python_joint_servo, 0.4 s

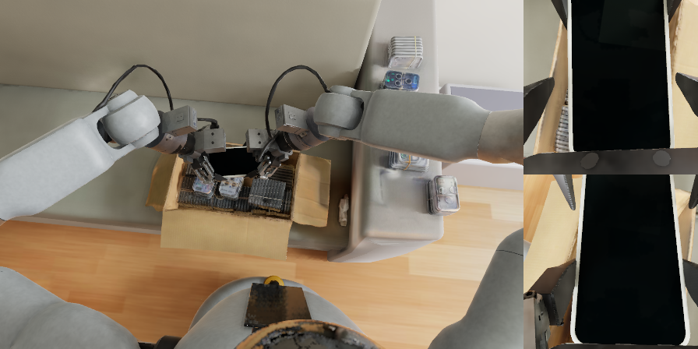R joints -139 -66 82 94 72 -8 -31, 413 105 288, -12 64 -76, 98 17 0, 79. L joints -14 -22 57 -112 -40 36 47, 408 154 292, 9 -49 -87, -98 -18 0, 98. Camera 116 33 1101, 31 3 -95, 10 -100 0
right.servo_j([-2.433, -1.160, 1.431, 1.633, 1.257, -0.147, -0.544])
right.gripper.move(0.079)
left.servo_j([-0.236, -0.383, 0.998, -1.952, -0.690, 0.624, 0.821])
left.gripper.move(0.098)

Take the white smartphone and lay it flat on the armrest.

right.servo_j([-2.433, -1.160, 1.432, 1.633, 1.257, -0.147, -0.544])
right.gripper.move(0.039)
left.servo_j([-0.261, -0.354, 0.988, -1.965, -0.690, 0.631, 0.864])
